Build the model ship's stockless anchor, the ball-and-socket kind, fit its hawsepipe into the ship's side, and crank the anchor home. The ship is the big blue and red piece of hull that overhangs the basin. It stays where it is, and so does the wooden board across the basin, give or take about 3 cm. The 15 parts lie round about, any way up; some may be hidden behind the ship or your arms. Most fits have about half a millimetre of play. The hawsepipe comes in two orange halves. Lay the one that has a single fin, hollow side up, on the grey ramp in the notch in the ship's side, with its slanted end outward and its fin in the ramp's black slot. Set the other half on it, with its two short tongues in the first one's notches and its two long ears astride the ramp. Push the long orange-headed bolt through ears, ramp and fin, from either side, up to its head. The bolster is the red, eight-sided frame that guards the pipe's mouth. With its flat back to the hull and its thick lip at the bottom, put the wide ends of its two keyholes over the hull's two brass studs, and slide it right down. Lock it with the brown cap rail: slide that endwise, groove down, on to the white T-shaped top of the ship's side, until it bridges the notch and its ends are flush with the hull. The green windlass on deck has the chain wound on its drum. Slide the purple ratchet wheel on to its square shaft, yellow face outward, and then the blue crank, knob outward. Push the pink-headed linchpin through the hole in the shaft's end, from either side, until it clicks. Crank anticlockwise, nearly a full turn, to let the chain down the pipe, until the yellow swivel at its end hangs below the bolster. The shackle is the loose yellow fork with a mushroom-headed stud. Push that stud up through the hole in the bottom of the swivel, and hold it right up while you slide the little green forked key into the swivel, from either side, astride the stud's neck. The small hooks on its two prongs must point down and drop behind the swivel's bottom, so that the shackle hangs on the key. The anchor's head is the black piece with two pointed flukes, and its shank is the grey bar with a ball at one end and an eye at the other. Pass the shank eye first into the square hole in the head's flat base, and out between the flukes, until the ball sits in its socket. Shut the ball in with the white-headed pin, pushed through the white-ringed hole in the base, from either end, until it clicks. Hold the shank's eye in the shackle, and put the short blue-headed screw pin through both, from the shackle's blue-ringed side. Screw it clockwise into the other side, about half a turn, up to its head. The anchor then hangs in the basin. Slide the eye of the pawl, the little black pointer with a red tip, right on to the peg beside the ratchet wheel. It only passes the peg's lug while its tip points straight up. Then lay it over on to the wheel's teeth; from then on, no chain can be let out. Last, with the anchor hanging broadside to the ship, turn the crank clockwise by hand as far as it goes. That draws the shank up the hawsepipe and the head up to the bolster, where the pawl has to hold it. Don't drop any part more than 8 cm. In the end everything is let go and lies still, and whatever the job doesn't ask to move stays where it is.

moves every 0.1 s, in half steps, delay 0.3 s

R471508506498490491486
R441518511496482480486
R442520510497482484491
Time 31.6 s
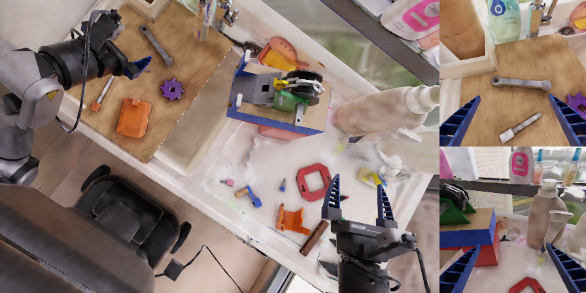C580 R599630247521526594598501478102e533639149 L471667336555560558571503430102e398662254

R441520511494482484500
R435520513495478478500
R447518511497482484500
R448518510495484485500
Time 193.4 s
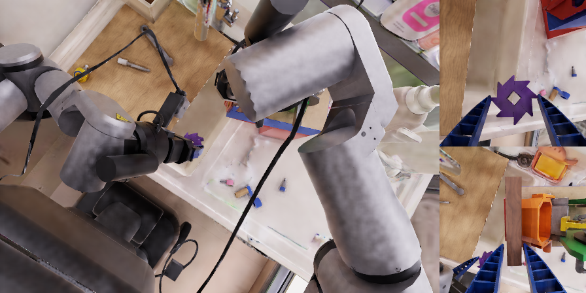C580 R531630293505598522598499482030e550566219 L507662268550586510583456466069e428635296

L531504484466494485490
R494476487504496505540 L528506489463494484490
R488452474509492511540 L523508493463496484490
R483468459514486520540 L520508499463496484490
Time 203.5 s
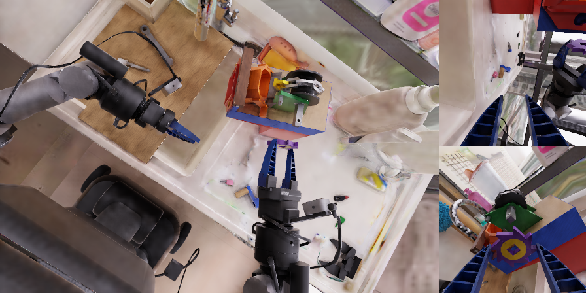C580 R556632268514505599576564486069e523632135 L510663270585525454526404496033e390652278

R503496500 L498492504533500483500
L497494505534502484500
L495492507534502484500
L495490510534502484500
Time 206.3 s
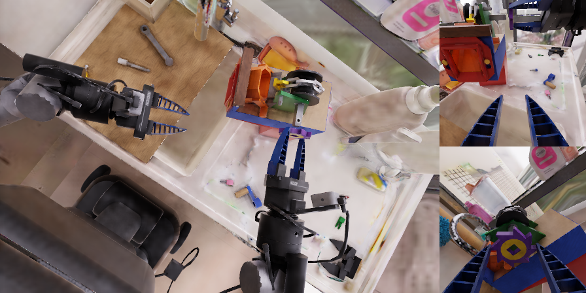C580 R560627273520500598575565485069e522640142 L504650281597518483482500402033e376651270

R503500513
R502500509
R501502504
R500504500
R500504500
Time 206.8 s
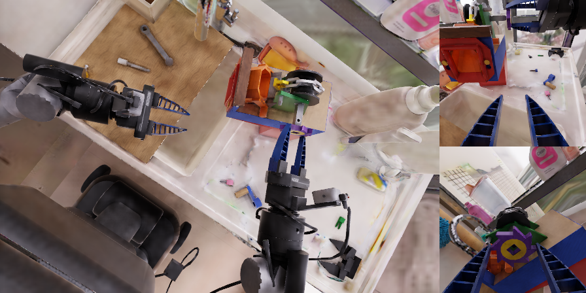C580 R560626274520500598574566485069e522642144 L504650281597517483482500402033e376651270

R500504500
R500504500
R500504500
R500504500
R500504500
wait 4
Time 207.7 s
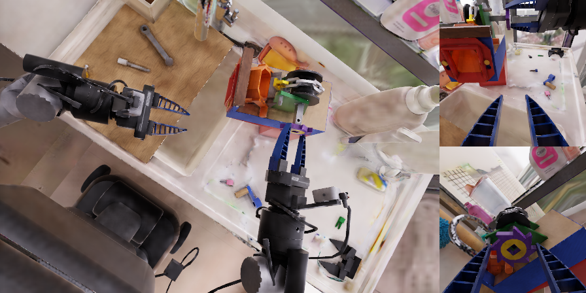C580 R560626275520500598574566485069e522642145 L504650281597517483482500402033e376651270

R501500502
R503500503498500501490
R501500504
R502496506
R502498506
R502498506
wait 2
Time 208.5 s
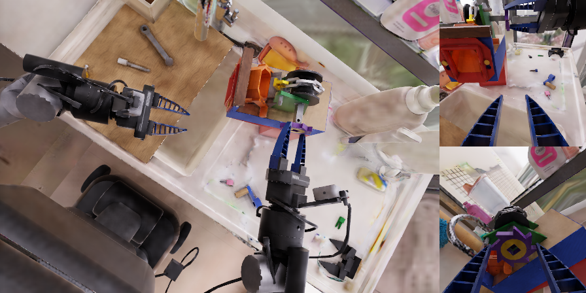C580 R561627275520501598573566485069e523643146 L504650281597517483482500402033e376651270

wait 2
R500500506500500503490
R502500512
R503500516
R504500520
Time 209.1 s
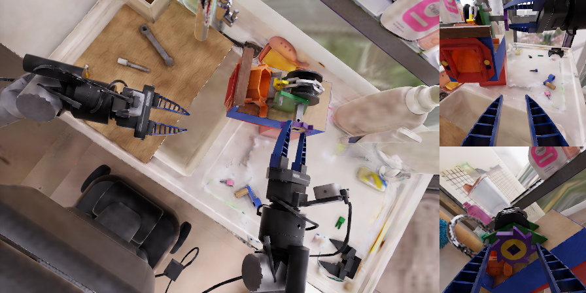C580 R561627276520501598573566485069e523644147 L504650281597517483482500402033e376651270

R504500523
R504500523
R505500522
R503502519
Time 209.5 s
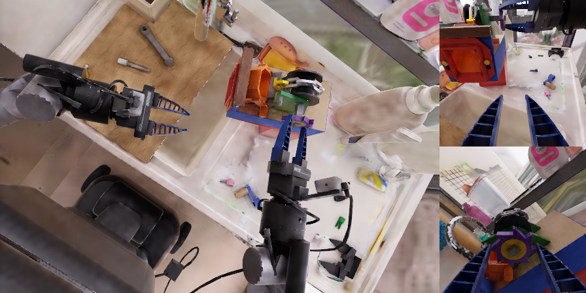C580 R561627279520501598573567485069e523645150 L504650281597517483482500402033e376651270

R503502516
R503500513
R503500513
R503502513
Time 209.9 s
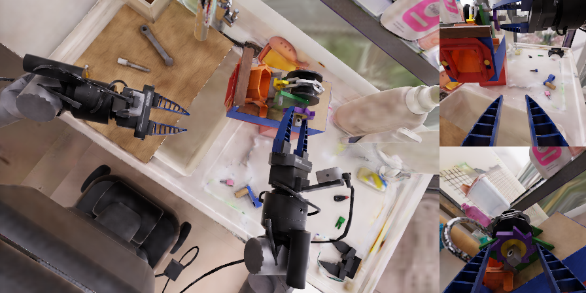C580 R562627284520501598573567485069e525647155 L504650281597517483482500402033e376651270

R502502512
R502500506
hold
hold
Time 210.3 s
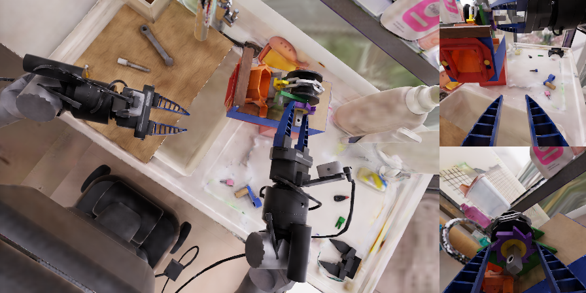C580 R562627286519501598573567485069e525648158 L504650281597517483482500402033e376651270

hold
R500502500500500500514
R500502500500500500508
R500500500500500500506
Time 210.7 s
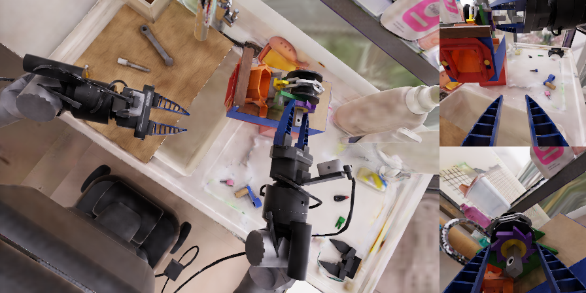C580 R563627287520501598573567485069e525649159 L504650281597517483482500402033e376651270

hold
hold
hold
hold
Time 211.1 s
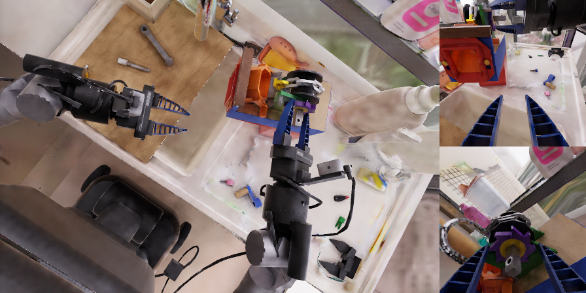C580 R563627287520501598573567485077e525648158 L504650281597517483482500402033e376651270

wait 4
R494500471
R489500441
R489504425
R493506448
R476526478497498490460
R458542494497494481460
R451552497494494484468
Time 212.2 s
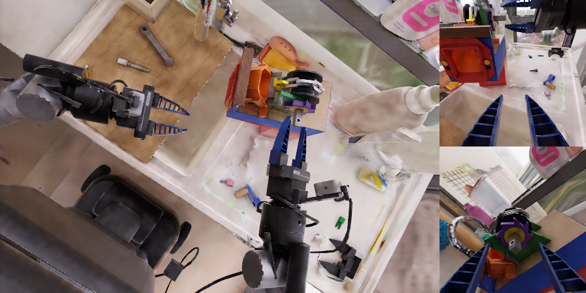C580 R560627277519501598572567485077e522645148 L504650281597517483482500402033e376651270

R455558496494490481487
R455558496496486474500e581412460
R471558493493490480500
R470560486492484478500
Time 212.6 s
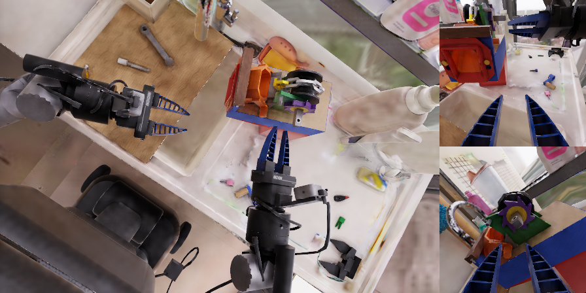C580 R553633275516500599581557487034e522640142 L504650281597517483482500402033e376651270

R473562481491482471500
R477570473487478466500e593396526
R483560470490476469500e571416531
R488558468488474468500
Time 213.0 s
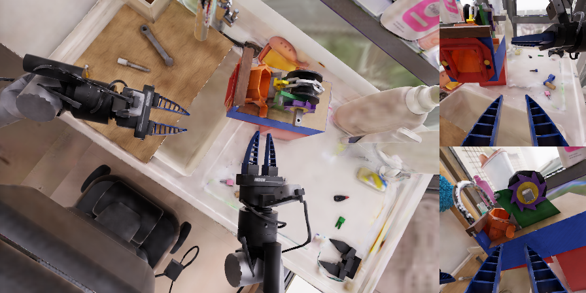C580 R546643273506500600591542494032e537624138 L504650281597517483482500402033e376651270

R494554468490474469500
R499546472491474471500
R502540472491474471500
R503534476492472472500
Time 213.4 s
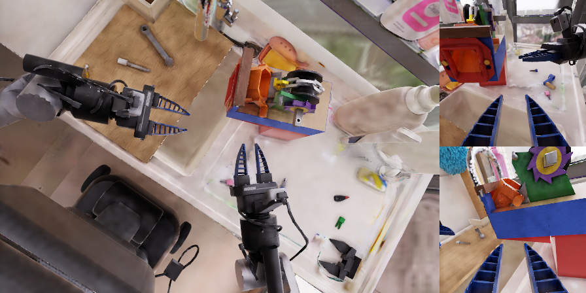C580 R542654267489507599597521509032e550608143 L504650281597517483482500402033e376651270

R506532479492472475500
R507526484494472474500
R507520486494470474500
R508516491495470475500
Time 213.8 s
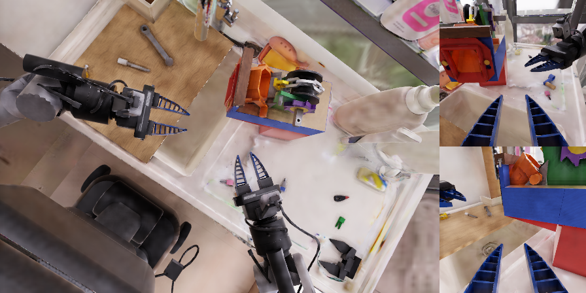C580 R541662262472516595596503528032e556601148 L504650281597517483483500402033e376651270

R509512492496470474500
R509510495495470473500
R509508498494470474500
R508504501495472475500
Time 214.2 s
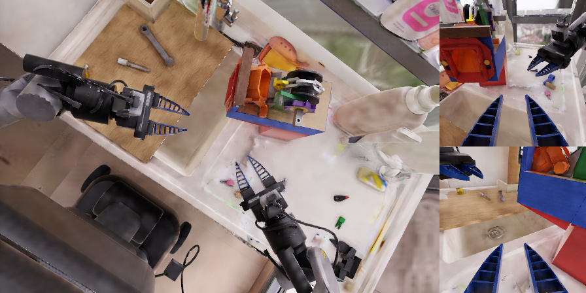C580 R541666259457525587588490546032e559598153 L504650281597517483483500402033e376651270

R507504502496472474500
R507502502495472473500
R505500503494472474500
R505500503492472472500
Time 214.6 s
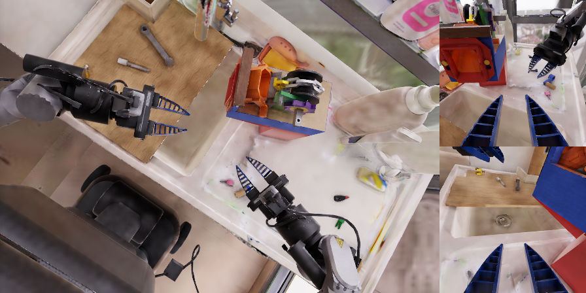C580 R542669258445538574573478565032e561596159 L504650281597517483483500402033e376651270

R505500503492474472500
R504498505492474472500
R501500502491474471500
R498498501491476471500
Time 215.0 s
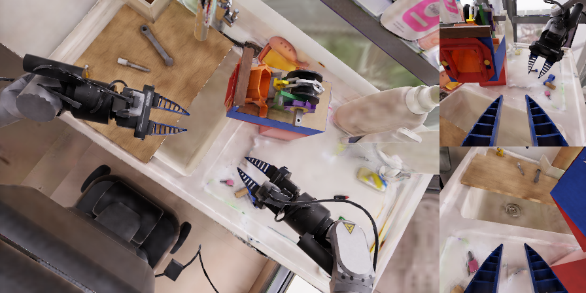C580 R543670257440555558550470581032e563592165 L504650281597517483483500402033e376651270

R499498498491476471500
R500500494490476469500
R499502493488478471500
R496504493488478471500
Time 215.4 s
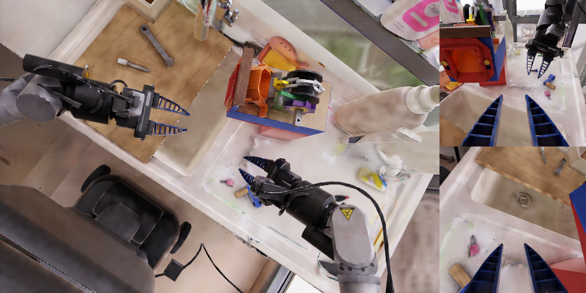C580 R543671256444571543529468590032e565589170 L504650281597517483483500402033e376651270

R497504490487478469500
R495506485485480470500
R497506484485480470500
R496510480485480470500
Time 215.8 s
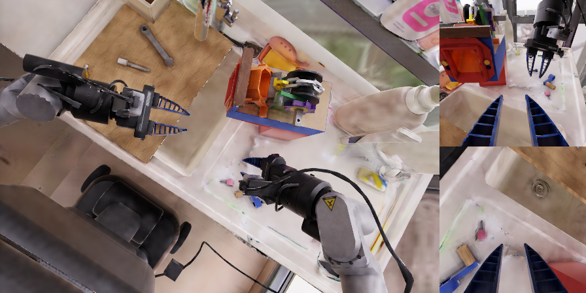C580 R544673254456586528508473596032e565585174 L504650281597517483483500402033e376651270

R495510478487480469500
R496514474487480469500
R495514473485480470500
R495516470485480470500
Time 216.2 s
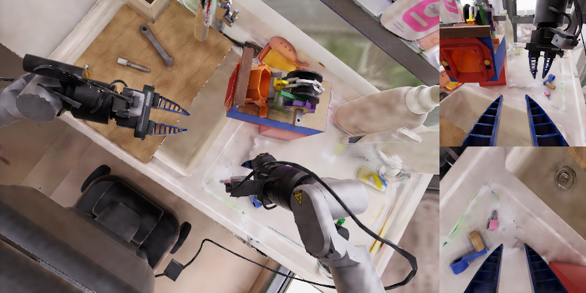C580 R544675250474596513490484598032e565583179 L504650281597517483483500402033e376651270

R495516470487478469500
R496516467490480469500
R494516471492482475500
R495514475493484482500
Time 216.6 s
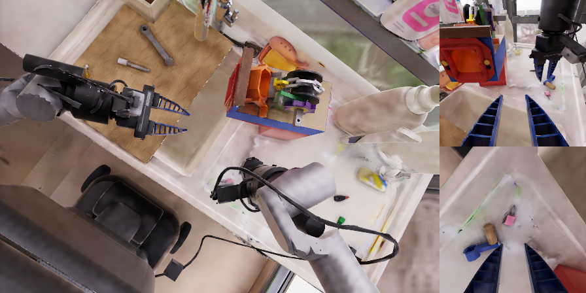C580 R545678244496600501475498597032e565583185 L504650281597517483483500402033e376651270

R497510481495488485500
R499508483497492487500e497488521
R497508484498492488500e495484522
R501506489498492488500
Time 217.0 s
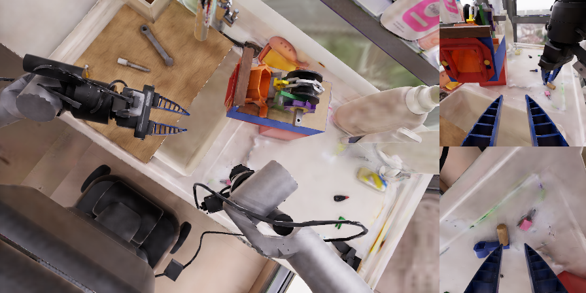C580 R544681239513599496465508593032e565584191 L504650281597517483483500402033e376651270

R500506487497492490500
R500506487497492490500
R499504490498496494500e496490514
R499502496e497486508
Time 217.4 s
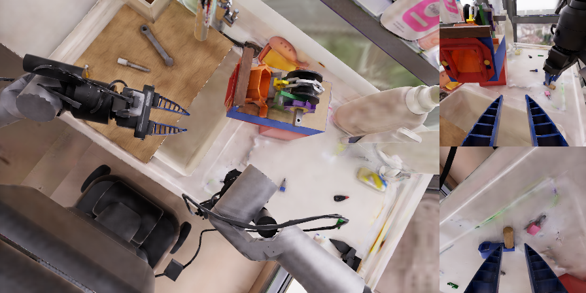C580 R544682237521598496462512592032e564583194 L504650281597517483483500402033e376651270

hold
hold
hold
hold
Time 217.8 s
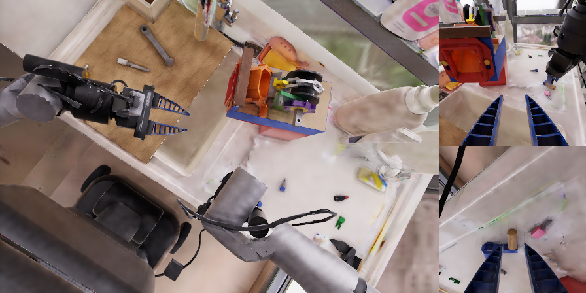C580 R544683235525597495459515590032e564583197 L504650281597517483483500402033e376651270

R502512499502498499500
R505520496
R502524490
R502518493
R502516496e498498504
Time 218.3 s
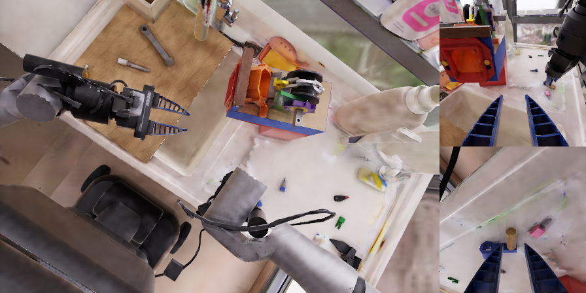C580 R545683236526596496459514590032e564583197 L504650281597517483483500402033e376651270

R500514497e498498504
R503514497
R503514497
R502512496
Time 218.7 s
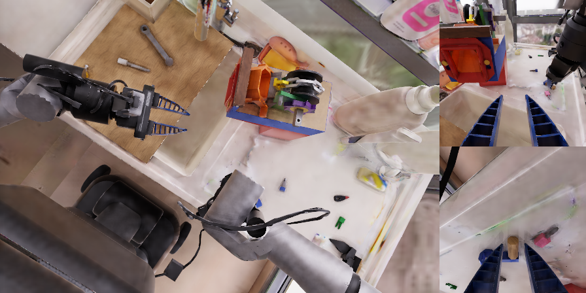C580 R545688234526597496459515590032e564584197 L504650281597517483483500402033e376651270

R502506499501500502468
R500502500501500502468
R502500499500500500482
R500500497499500498485
